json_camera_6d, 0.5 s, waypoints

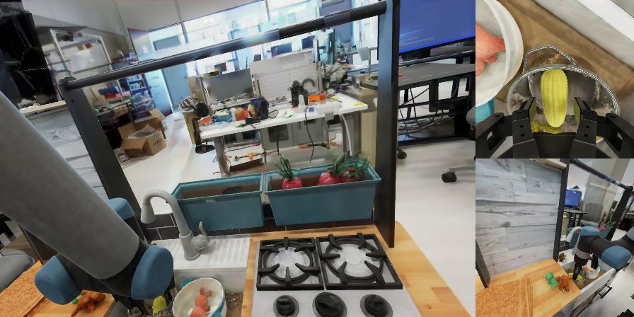R -209 372 598, 20 91 37, -90 33 -30, 48. Camera 625, -21 -90 -38
{"arm": {"position": [-0.209, 0.372, 0.598], "rotation": [0.397, 0.272, -0.877, -0.895, 0.327, -0.303], "gripper": 0.048}}

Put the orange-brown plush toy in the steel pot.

{"arm": {"position": [-0.235, 0.292, 0.563], "rotation": [0.405, 0.268, -0.874, -0.890, 0.334, -0.310], "gripper": 0.049}}
